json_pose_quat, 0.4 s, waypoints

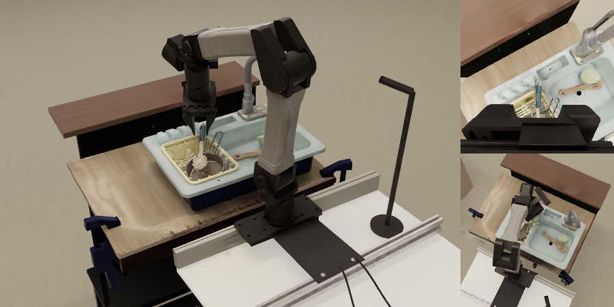R 277 53 132, 31 -19 -93, -50 -87 1, 28. Camera -832 593 911, 72 -40 -57, -49 -87 0
{"arm": {"position": [0.277, 0.053, 0.132], "rotation": [0.053, 0.950, -0.252, 0.178], "gripper": 0.028}}

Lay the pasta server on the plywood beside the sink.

{"arm": {"position": [0.294, 0.047, 0.104], "rotation": [0.051, 0.947, -0.255, 0.189]}}
